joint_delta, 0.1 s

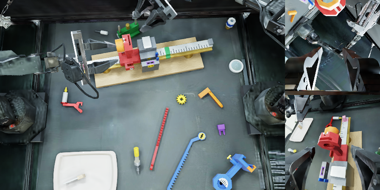R joints -50 24 -9 -111 -74 104, 251 11 236, -46 78 -42, 87 31 -39, 65. L joints 28 -22 56 35 -30 16, 134 91 261, 18 -97 -15, 72 3 69, 37. Camera -171 13 885, 27 -1 -96, -3 -100 0

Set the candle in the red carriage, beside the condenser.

L423472489448602612499
